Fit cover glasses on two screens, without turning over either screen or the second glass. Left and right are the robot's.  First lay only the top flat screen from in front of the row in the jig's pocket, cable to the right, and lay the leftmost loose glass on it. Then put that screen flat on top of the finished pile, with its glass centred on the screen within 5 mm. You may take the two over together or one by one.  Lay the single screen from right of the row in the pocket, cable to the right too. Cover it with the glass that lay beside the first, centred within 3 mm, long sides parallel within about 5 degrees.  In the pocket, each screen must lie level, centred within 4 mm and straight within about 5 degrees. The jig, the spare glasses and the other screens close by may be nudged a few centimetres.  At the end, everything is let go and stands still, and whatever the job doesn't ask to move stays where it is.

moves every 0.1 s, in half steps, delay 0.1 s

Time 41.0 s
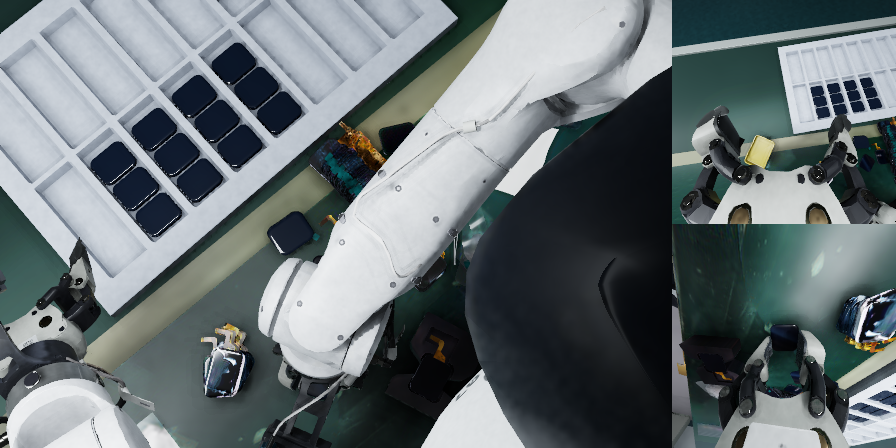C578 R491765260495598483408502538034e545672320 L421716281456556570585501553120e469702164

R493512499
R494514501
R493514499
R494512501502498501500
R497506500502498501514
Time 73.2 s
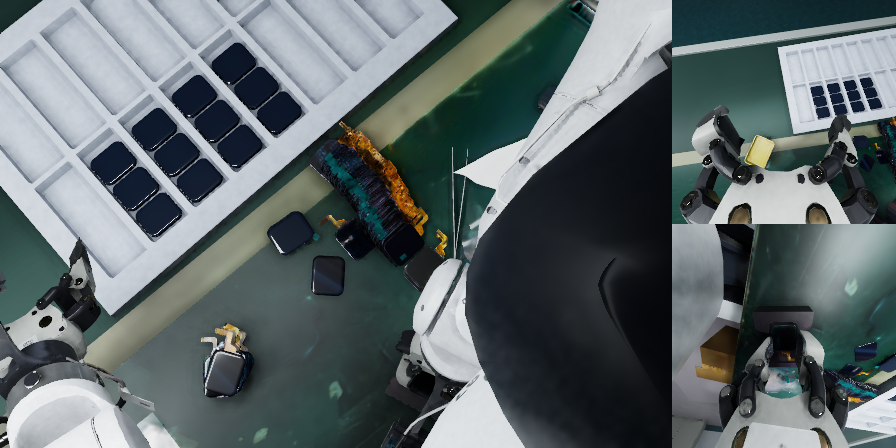C578 R523762259492599485412500547032e569678331 L421716281456556570585501553120e469702164

R504502498
R503506500
R504506498
R504506498
R502504497e494492501
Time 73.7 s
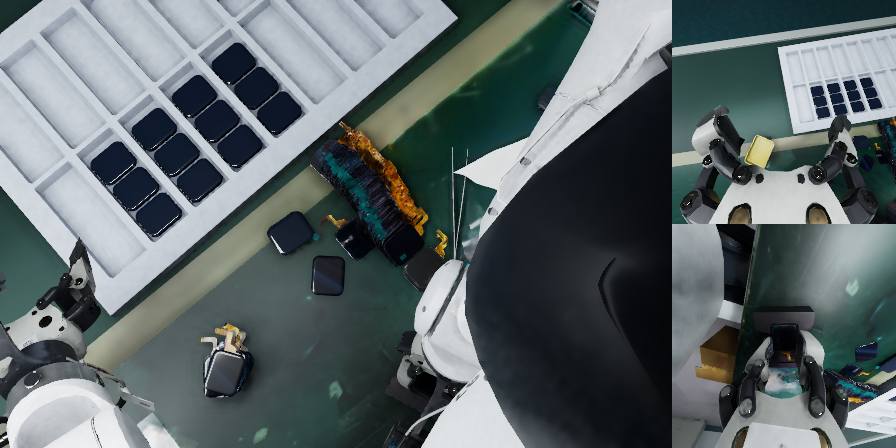C578 R523763259492599485411500546032e569678331 L421716281456556570585501553120e469702164

R502502497e493492502
hold
hold
hold
R503502500500498500514
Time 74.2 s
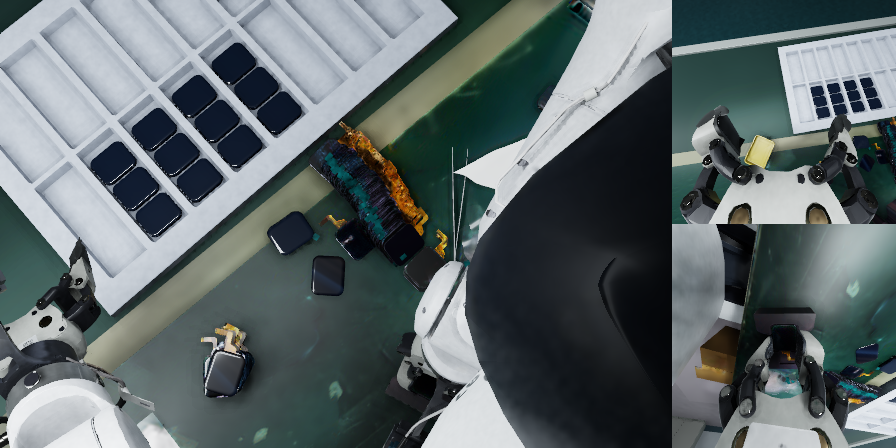C578 R523763259492598485411500547032e568678331 L421716281456556570585501553120e469702164

hold
hold
R495502504499502502494
R494500505499502502493
R495500504502500501495
